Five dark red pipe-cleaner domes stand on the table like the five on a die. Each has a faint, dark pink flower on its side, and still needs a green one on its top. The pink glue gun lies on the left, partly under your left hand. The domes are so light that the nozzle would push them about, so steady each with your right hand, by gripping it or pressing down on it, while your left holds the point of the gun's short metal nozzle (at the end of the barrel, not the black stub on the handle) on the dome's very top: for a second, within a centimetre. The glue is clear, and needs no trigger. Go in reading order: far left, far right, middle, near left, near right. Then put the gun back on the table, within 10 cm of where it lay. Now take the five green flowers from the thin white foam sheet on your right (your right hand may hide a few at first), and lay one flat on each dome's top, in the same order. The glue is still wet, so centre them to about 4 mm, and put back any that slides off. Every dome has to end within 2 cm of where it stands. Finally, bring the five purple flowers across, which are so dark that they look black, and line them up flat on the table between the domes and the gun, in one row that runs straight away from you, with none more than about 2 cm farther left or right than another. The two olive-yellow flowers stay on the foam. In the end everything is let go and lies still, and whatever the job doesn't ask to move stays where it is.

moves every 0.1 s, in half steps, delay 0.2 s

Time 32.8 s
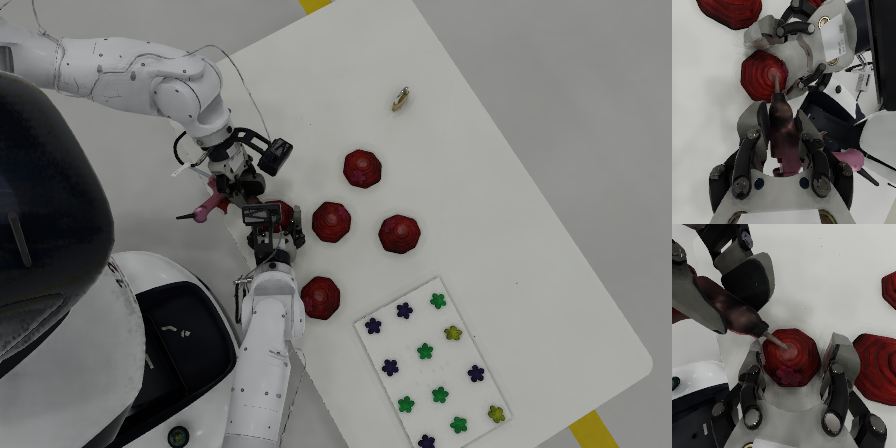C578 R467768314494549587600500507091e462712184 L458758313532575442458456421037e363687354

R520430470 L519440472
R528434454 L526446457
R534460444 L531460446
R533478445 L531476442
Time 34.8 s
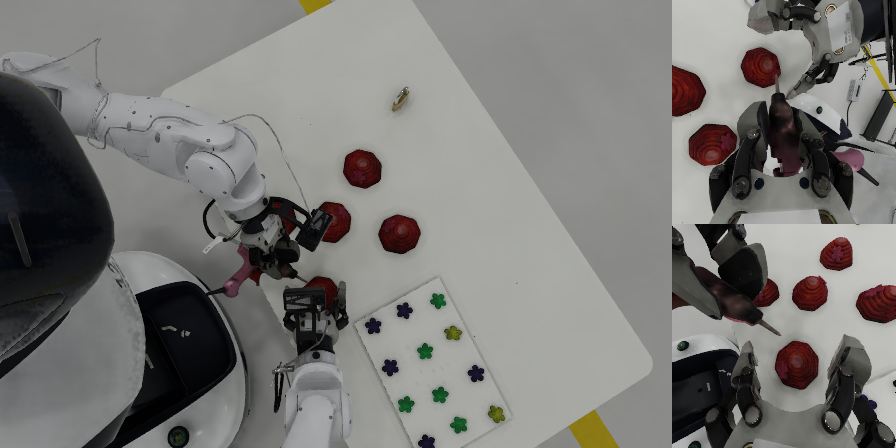C578 R488756275494549587600500507095e470693153 L476746277532575442458456420037e382699342

R509508489 L507502488
R509506489 L505502491
R504504493 L504502498
R502502497
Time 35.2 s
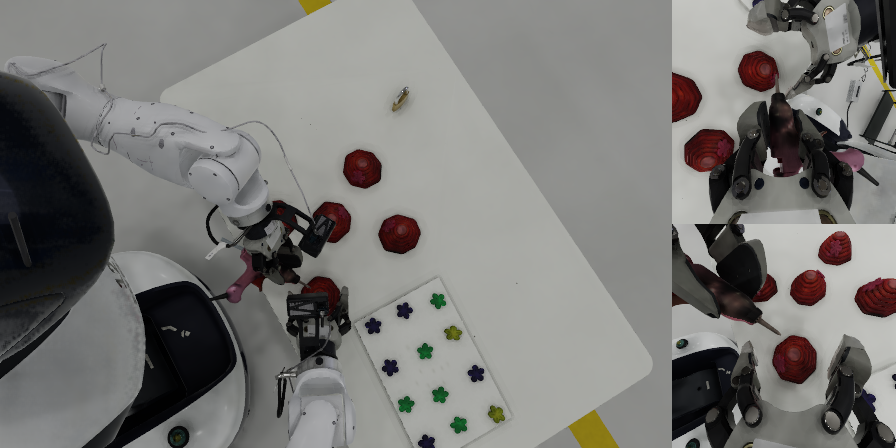C578 R489757274494549587600500507095e469693152 L477747275532575442458456421037e383700341

hold
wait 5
R501520503 L505510496
R500538507 L509522494
R498544508 L510532492
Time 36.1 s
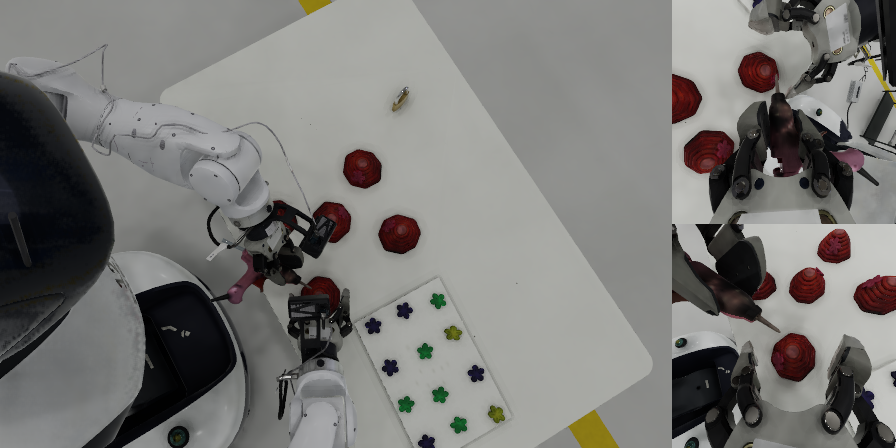C578 R490760273494549587600499507095e469694153 L478748275533575442458457420037e384700340

R499538506 L509532494
R500524504 L505520496
R498516503 L502518497
R498516503 L502520497
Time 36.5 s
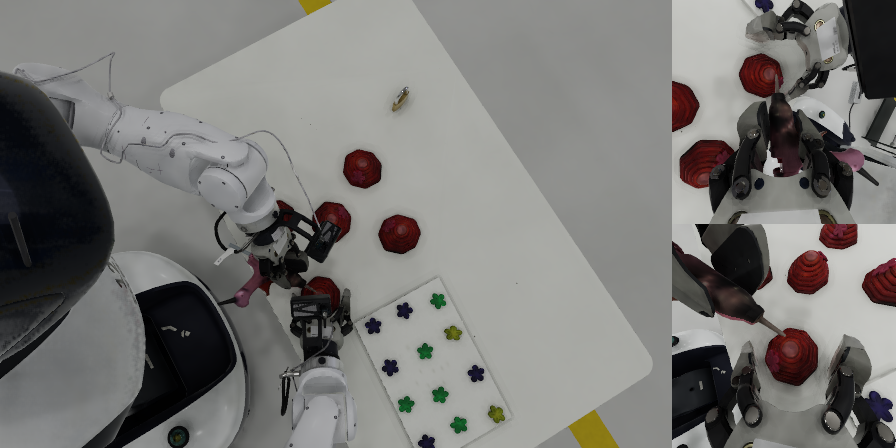C578 R490766274494549587600500507095e468696156 L480753274532575442458456420037e385701339

R497512505 L501516498
R497504505502500501460 L499514497
R497498505503500499460 L499514497
R496500502500498500471 L499512497
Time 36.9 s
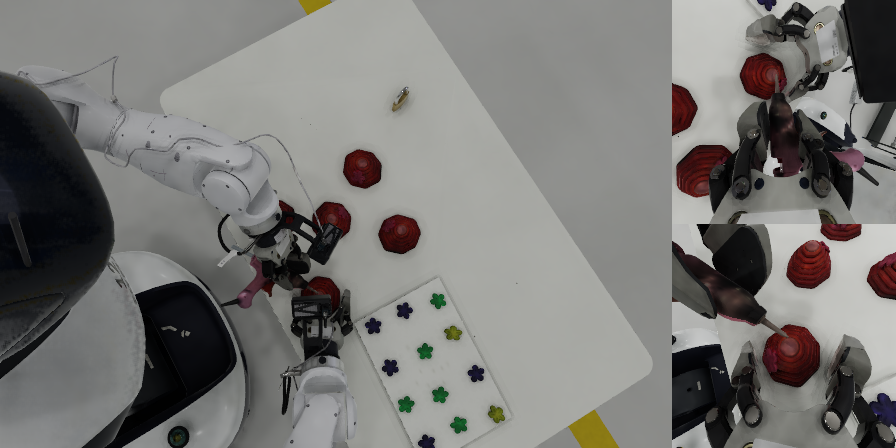C578 R490768274495549587600499506075e468697157 L481756274533575442458457420037e386702338

R496500502500500500489 L497512498
R498500503500500500489 L497514498
R496500502500500500489 L497514498
R496498502 L497512498
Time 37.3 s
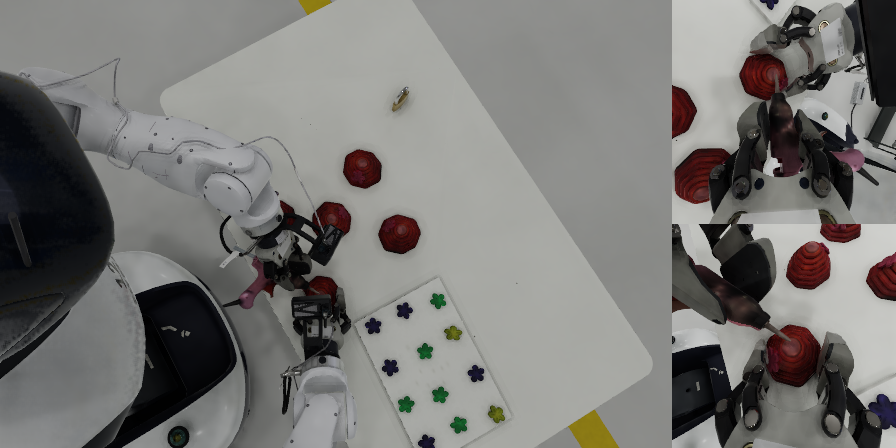C578 R490769274495549587600499507065e468698157 L481758274533575442458457420037e386702337

L497508498
L497506498
L497504498
L497502498
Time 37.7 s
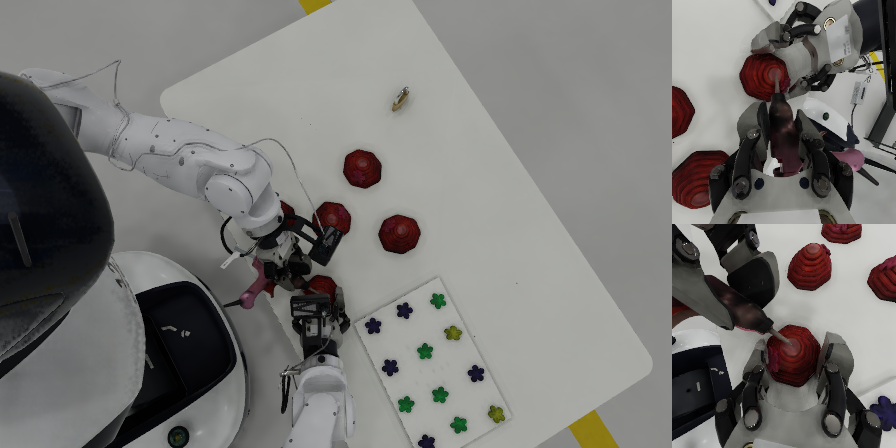C578 R490768274495549587600499507065e468698157 L481759274533575442458457420037e386702337

L497502498
L497502498
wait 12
R500500500500500500514 L500496500
L500494500
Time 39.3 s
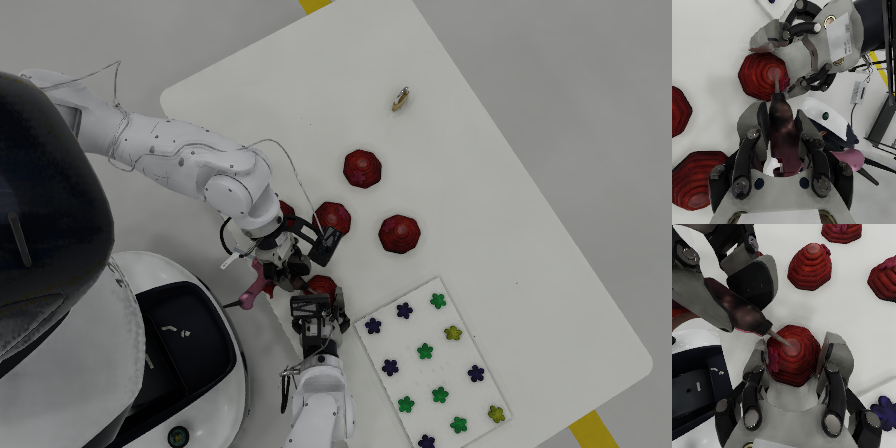C578 R490768274495549587600499507067e468698157 L480760273532575442458456420037e386702337

R500500500500500500528 L502488501
R500500500500500500520 L501482503
R507472500500500500512 L500456516
R512444500 L499436528
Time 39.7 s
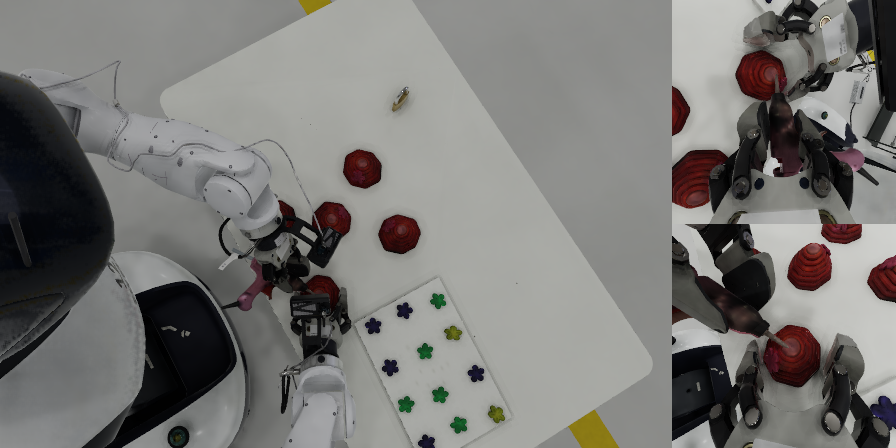C578 R490768274494549587600500507094e468696156 L479757273531575442458456421037e385701338

R533434499497504501500 L500442549503494495490
R546442498492510502500 L496456561506488494490
R542458500493508500500 L490476550507490497490
R548472501490510501460 L488488551508488495490
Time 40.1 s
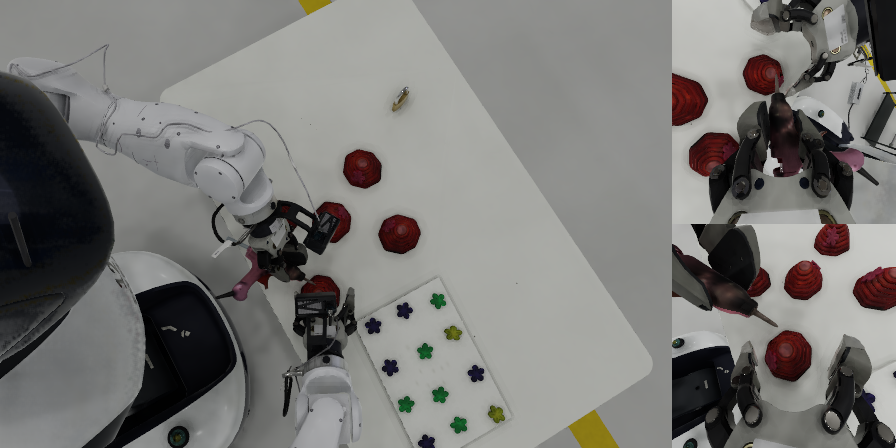C578 R495757274497553585600502502096e471694154 L479746281536575445461458418037e381699342

R562484498483518501460 L487492564510482495490
R574486498483520501462 L484498577510480495490
R570490500484518504481 L482500576510480495490
R575494499482520503492 L481504577510478495490
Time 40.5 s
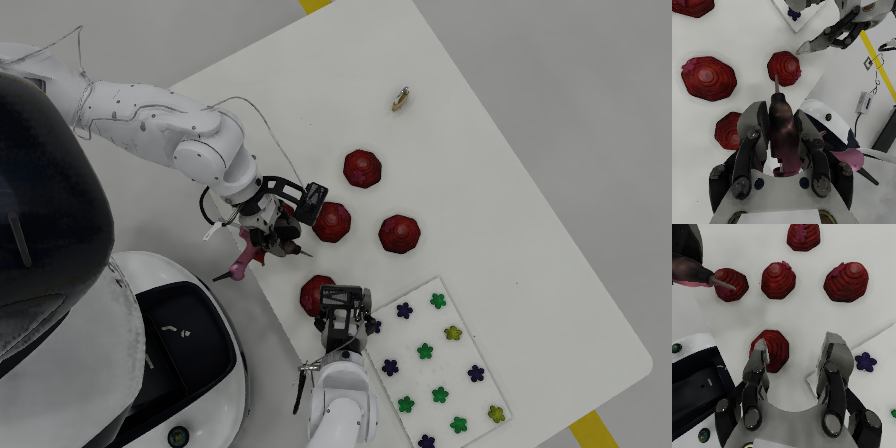C578 R507755273505563577599504490051e474693156 L477745294545577454470465411037e372695347

R575494499482520503500 L480502575510480495490
R574496501482520503500 L479504576511480497490
R575496499482522503500 L482502576510480495490e451482503
R573500500482520503500 L482500576510480495490e452482501
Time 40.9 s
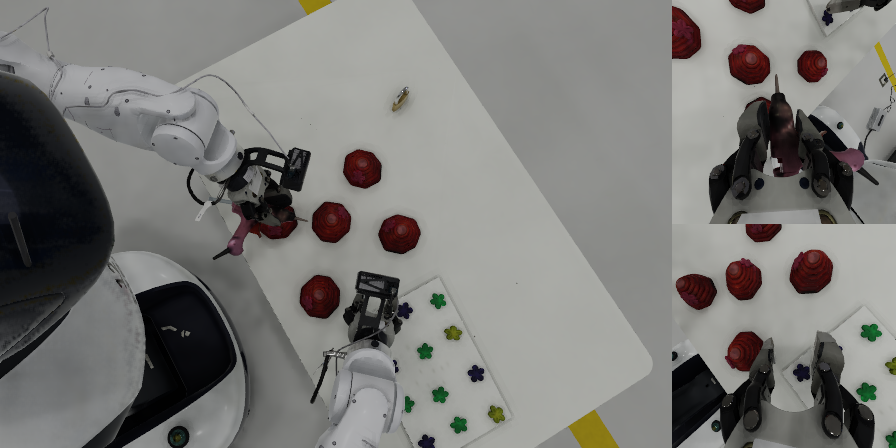C578 R519755273512573567597505478047e477695162 L474745307553578466480472406037e364692349

R571506499482520503500 L479502574509478496490
R568516499481520505500 L480502575510480495490
R567524498481520505500 L480502575510480495490
R562532498481520505500 L479504576512480496490
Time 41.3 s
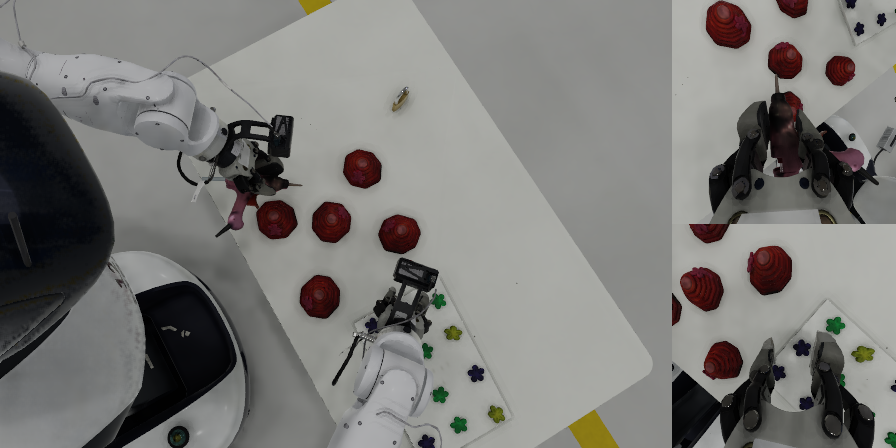C578 R535758272519584552592503461047e483698173 L471745324561577481495480402037e354687350

R558538498481520505500 L480502575512480496490
R555540498486516503500 L480502575510480495490
R553540497492510502500 L480500575510480495490
R531524495495504501500 L479502574511480497490
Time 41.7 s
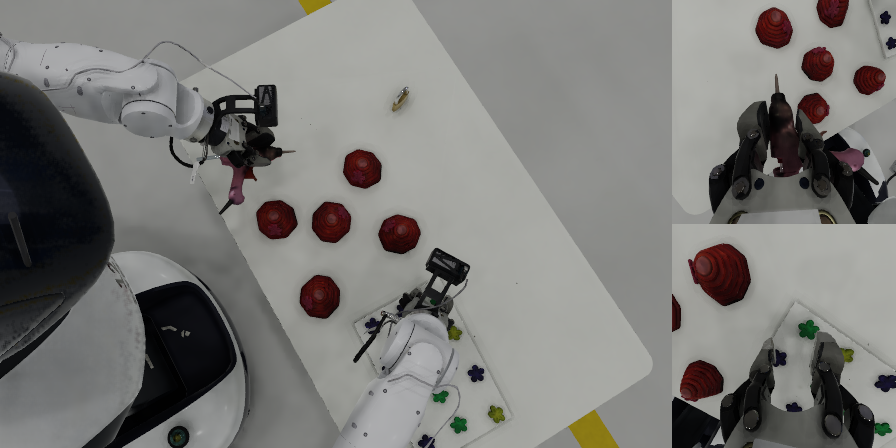C578 R545765272522589540587501450047e486699182 L468745337566575494507486401037e349683351

R511506497 L480502575512480496490
L482502576510480495490
L479504576510478495490
L479504576510478495490
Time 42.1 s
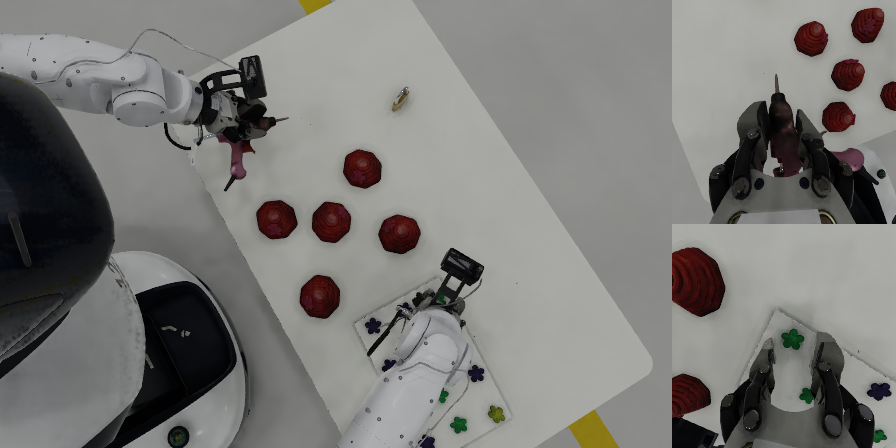C578 R549768271522590537586500449047e488699186 L465745351569572509521493402037e344679351

L479504574509480496490
L480512575509480496490
L483518574512480496490e492518479
L484534565510478495490e498532473
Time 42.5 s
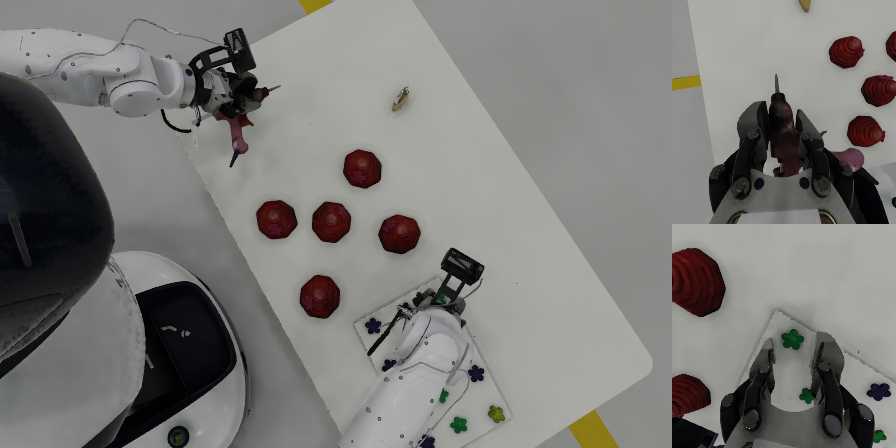C578 R549768272522590537586500449047e488699187 L462745366569568524535498406037e342679349

L485546556509478494490
L486560543508478495490
L491562530508480495490
L500540516505488496490
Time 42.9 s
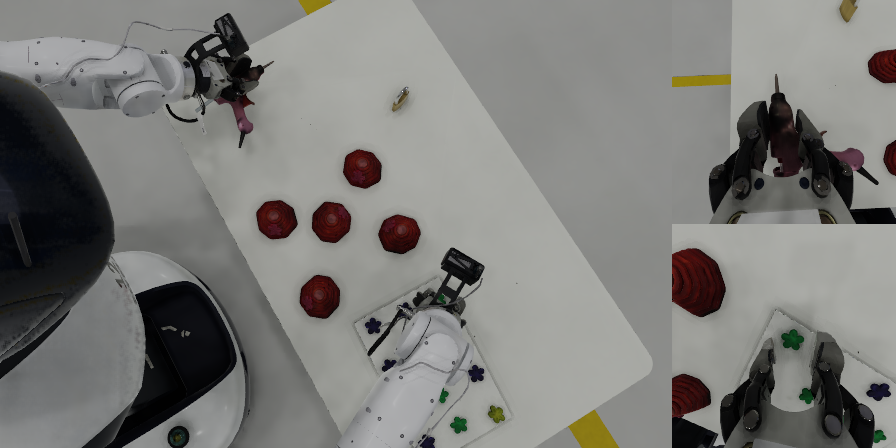C578 R549768272522590537586500449047e488699187 L458755379566562542550504414037e342685344

L501532510
L502530513
L500534512
L502526513
